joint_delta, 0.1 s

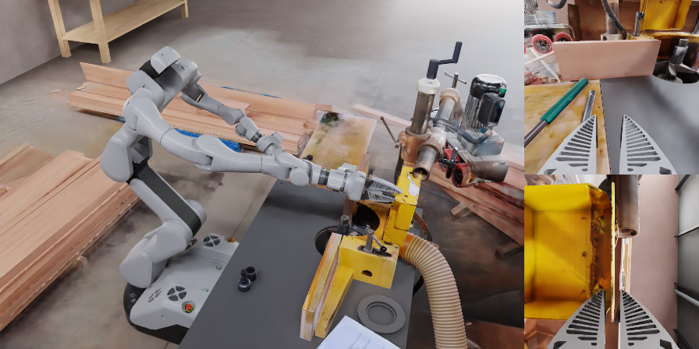R joints 24 -19 -88 -50 -4 -26 -8, 950 -121 346, 99 9 -10, 10 1 99, 23. L joints 90 41 -9 -128 -42 24 11, 490 292 70, 86 -13 -50, -15 -99 0, 41. Camera 955 -1459 1288, -29 77 -56, 94 35 0

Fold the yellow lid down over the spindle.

R501504500505500502501495 L500500500500500500500501
